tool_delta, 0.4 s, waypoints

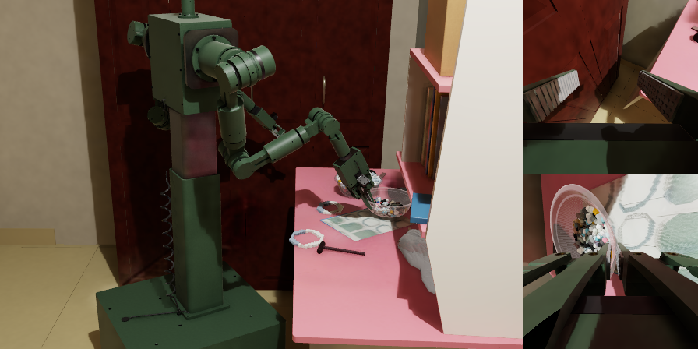R 365 808 1932, 45 85 26, -74 52 -43, 8. L 98 766 2540, 61 70 37, 49 4 -87, 85. Base. Head -49 46. Camera 869, 0 34 94, 100 0 0

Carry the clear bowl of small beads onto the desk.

R537531441500502503494 L500500500 B500500501 E500500
